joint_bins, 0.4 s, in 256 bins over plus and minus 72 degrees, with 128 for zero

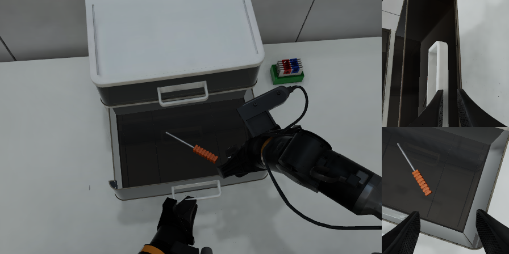R joints 42 78 -60 -14 51 28, 258 -107 231, 40 18 -90, 39 -92 -1, 59. L joints -85 97 -24 -64 -53 96, 178 6 147, 77 -49 -41, -49 -4 -87, 13. Camera 5 23 950, 39 -4 -92, -9 -100 0

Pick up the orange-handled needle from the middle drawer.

138 139 118 126 130 135 149 128 128 128 128 128 128 21
